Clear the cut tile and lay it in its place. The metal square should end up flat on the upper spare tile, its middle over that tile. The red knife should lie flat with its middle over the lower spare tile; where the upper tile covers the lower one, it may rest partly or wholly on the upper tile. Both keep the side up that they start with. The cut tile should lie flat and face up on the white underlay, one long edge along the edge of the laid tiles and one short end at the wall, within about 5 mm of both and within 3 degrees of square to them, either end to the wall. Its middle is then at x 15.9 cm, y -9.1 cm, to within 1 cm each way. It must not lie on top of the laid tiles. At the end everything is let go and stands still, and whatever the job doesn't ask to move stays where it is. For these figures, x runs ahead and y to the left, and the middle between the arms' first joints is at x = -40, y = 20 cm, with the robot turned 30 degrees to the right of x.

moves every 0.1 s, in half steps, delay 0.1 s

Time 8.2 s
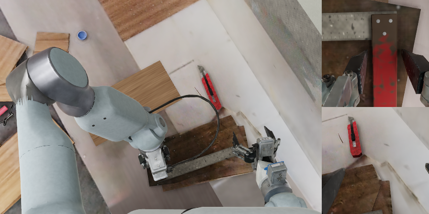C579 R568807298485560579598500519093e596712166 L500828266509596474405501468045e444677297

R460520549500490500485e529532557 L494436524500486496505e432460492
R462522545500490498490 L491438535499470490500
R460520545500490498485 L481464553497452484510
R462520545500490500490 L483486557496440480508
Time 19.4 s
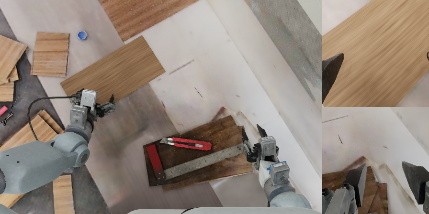C579 R571806297485559580598498520046e619706175 L451823328510569572599501485096e401696245

L486498481499462494500
L485496485500462496500
L487494485500464496500
L485498483499464494500
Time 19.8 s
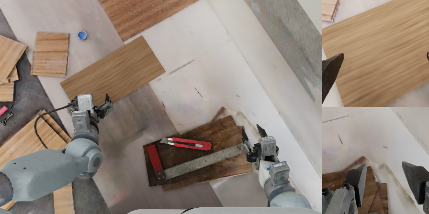C579 R571805297485559580598498520046e619706175 L446823324491569572599499513096e403700241

L483498485501462494500
L487502487500462496500
L489506485500464496500
L489510491500472496500e524532478
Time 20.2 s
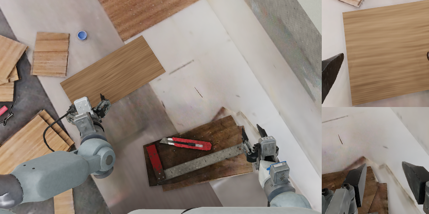C579 R571805297485559580598498520046e619706175 L441823321474570567592496540096e406705239

L487516491500480498500e520528474
L485518489500484500500
L491512493500490500500
L494510495
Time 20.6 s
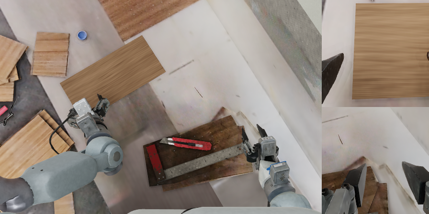C579 R571805297485559580598498520046e619706175 L439826320466570563586495552096e410710236

L498512498
L500516498e512514483
L500516498e512516479
L497512494
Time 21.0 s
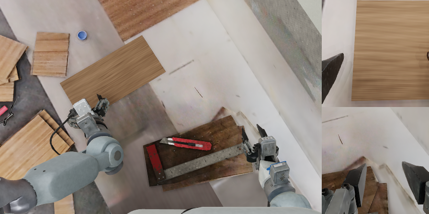C579 R571805297485559580598498520046e619706175 L439828320465570562585495553096e411711235

L500504496
hold
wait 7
L498510496
L499520492
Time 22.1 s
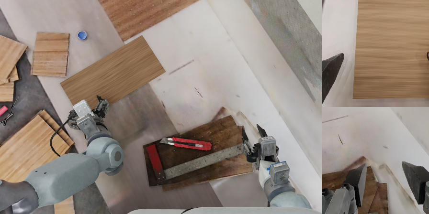C579 R571805297485559580598498520046e619706175 L439829319465570562585495553096e412713234

L497520494
L498516500
L507508507
L515502511e517514491
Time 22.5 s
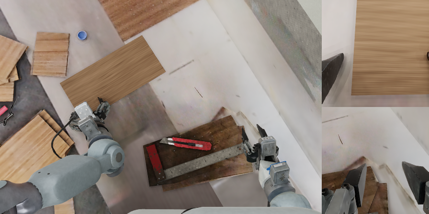C579 R571805297485559580598498520046e619706175 L439832319465570562585495553096e415715233

L525502516e521518492
L523504516
L528502521
L534502523
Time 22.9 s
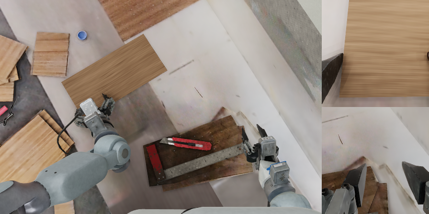C579 R571805297485559580598498520046e619706175 L444832323464570562584496553096e419717234

L536502523
L534502523
L534502523
L534502523
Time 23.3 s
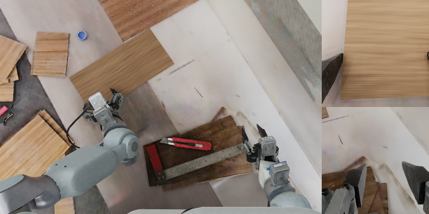C579 R571805297485559580598498520046e619706175 L451832327465570562584495553096e424720237

L534502523500504500500e526514506
L532502521e526514504
L530502521
L530502523
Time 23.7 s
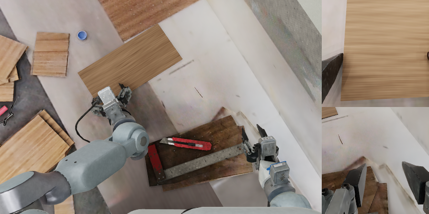C579 R571806297485559580598498520046e619706175 L456832331465570563585495552096e428722239

L536502525
L534502523
L532502523
L532502523
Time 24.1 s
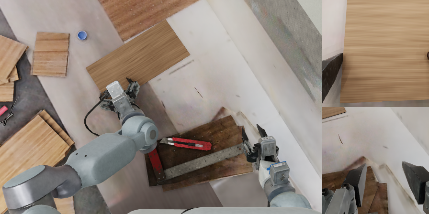C579 R571806297485559580598498520046e619706175 L463832336466570563585495552096e434724242

L532502523
L534502523498502500500
L532502523
L532502523
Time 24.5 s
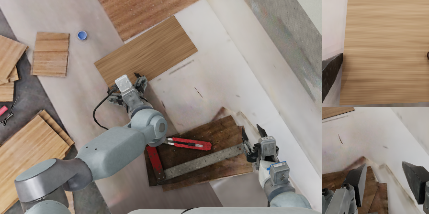C579 R571806297485559580598498520046e619706175 L470832341466570562585495552096e440725246

L532502523e531508509
L534502523500504500500e533506511
L532502523
L528502525
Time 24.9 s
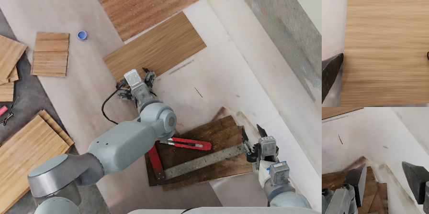C579 R571806297485559580598498520046e619706175 L476832345466570563586495551096e447726249

L532502523
L532502523
L532502523
L532502525
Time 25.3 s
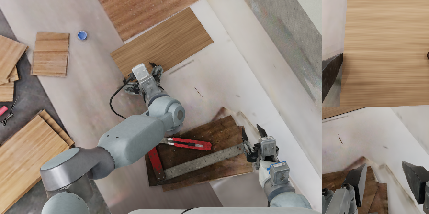C579 R571806297485559580598498520046e619706175 L482832349466570563586495551096e453726252

L532502523
L530502523
L530502523
L530502523500502500500
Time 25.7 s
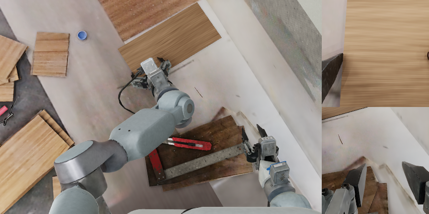C579 R571806297485559580598498520046e619706175 L489832354467570563586495551097e460726255

L523502518
L515502515
L511502513
L511500513e508490519
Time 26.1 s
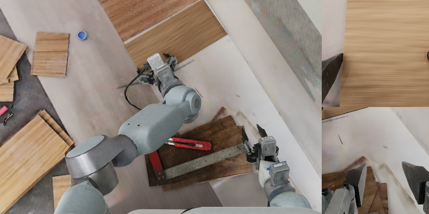C579 R571806297485559580598498520046e619706175 L493832357467570563586496550097e466725258

L507500513e502490518
L505500514
L505500508
L508500505
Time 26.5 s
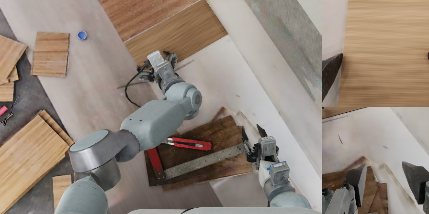C579 R571806297485559580598498520046e619706175 L492832359466570563586496551097e466724261

L502486498
L496472496
L485448483500510500500
L481434468500518500500
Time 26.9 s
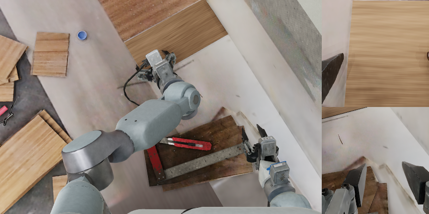C579 R571806297485559580598498520046e619706175 L491828358467570563587496550096e460723260

L472430447500528500500
L476432434500536500500
L468436427500536502500
L472436429498536502500
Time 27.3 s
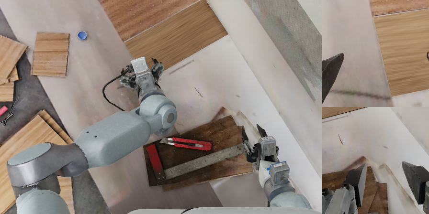C579 R571806297485559580598498520046e619706175 L481815348478570568595499532096e432719253

L481444440498532500500
L480452448500526500500
L488468459500518500500e447466467
L491478469498514500500e462476473
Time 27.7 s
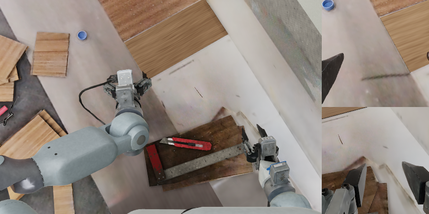C579 R571806297485559580598498520046e619706175 L475805337490570571599501513096e413709246

L499488484498508498500
L496494498
hold
hold
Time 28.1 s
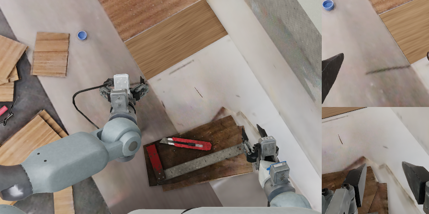C579 R571806297485559580598498520046e619706175 L474803334494571571600500508096e409707243

hold
L511514515500490500500
L521528530500482498500
L541548556502468496500
L540562576502456498500
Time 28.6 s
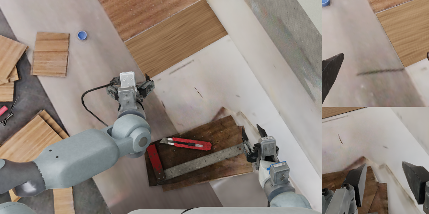C579 R571806297485559580598498520046e619706175 L479808340486570570598499521096e421714247

L549568579502458496500
L532568575502458498500
L511568553500466500500e632528531
L503564536500478502500e606514523
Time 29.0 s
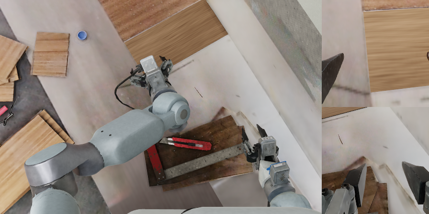C579 R571806297485559580598498520046e619706175 L491819352472570566590494544096e446724254

L487554515498488504500
L485540507498496504500
L488518505
L492506503
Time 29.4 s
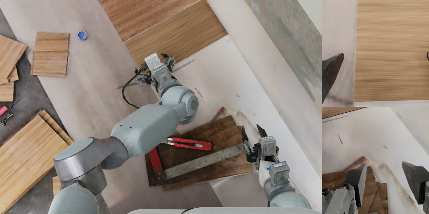C579 R571806297485559580598498520046e619706175 L491829355467571563586495550096e459725257

L498498504
L500498504
L500498504
L500498504
hold
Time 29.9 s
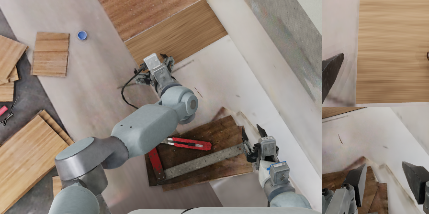C579 R571806297485559580598498520046e619706175 L490829356467571563586496550096e460725257

hold
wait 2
L500508500
L500518500
L500520500
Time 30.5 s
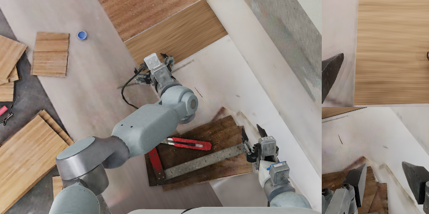C579 R571806297485559580598498520046e619706175 L491830356467570563586495550096e461725257

L498516502
L505506506
L513502509
L517502510
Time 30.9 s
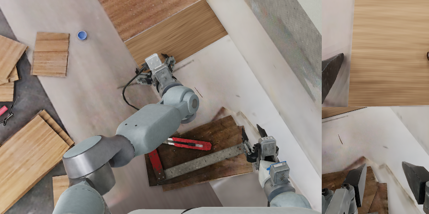C579 R571806297485559580598498520046e619706175 L492832357467570563586495550096e464725258

L515502509500502500500
L505502510e503492516
L503502512e498490518
L503500512
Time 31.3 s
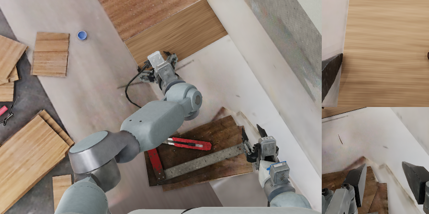C579 R571806297485559580598498520046e619706175 L493832359466570563586496551097e467724261

L501500512
L503500508
L506500505
L502486498
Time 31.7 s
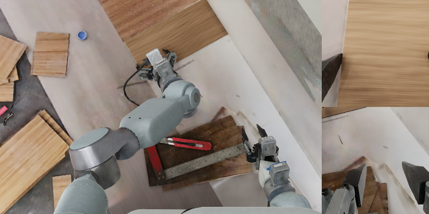C579 R571806297485559580598498520046e619706175 L492832361467570563586496551098e466723262

L495474494
L486450479500510500500
L481436462498518502500
L475432444498528502500
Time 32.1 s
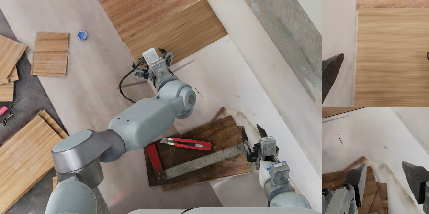C579 R571806297485559580598498520046e619706175 L487825359468570564588497548096e454722260

L480432432500536500500
L471438421498536500500
L473438423498536502500
L481444436500532502500
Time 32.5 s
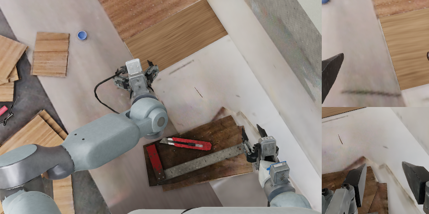C579 R571806297485559580598498520046e619706175 L477810345483570570597500524096e424715251

L483456442498526500500
L490470455498520500500
L491476467498514502500e462476473
L502490478498508500500e482492480
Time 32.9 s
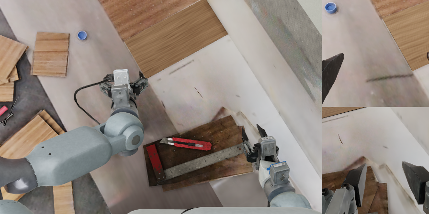C579 R571806297485559580598498520046e619706175 L473803337492570571599501511096e410707246

L501498490
L502500496
hold
hold
hold
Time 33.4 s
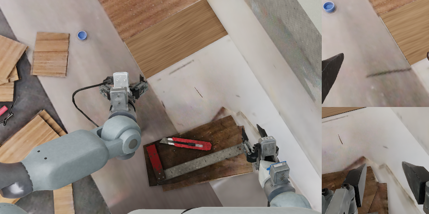C579 R571806297485559580598498520046e619706175 L474803336494570571600500509096e409706244

hold
hold
hold
hold
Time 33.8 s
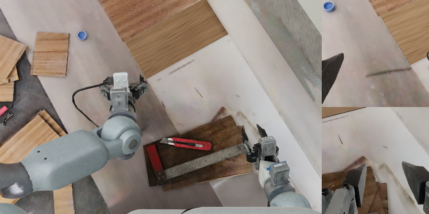C579 R571806297485559580598498520046e619706175 L474803335494570571600500508096e408706244

hold
hold
hold
hold
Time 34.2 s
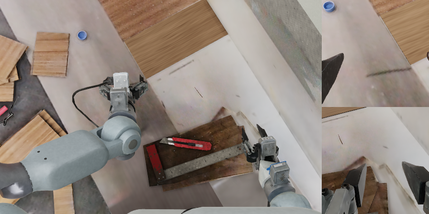C579 R571806297485559580598498520046e619706175 L474803335494570571600500509096e408706244

hold
hold
hold
hold
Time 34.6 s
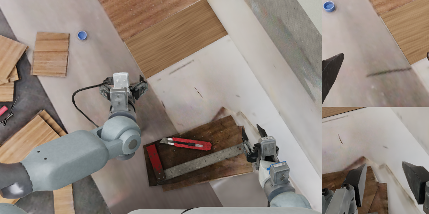C579 R571806297485559580598498520046e619706175 L474803335494570571600500509096e408706244

done
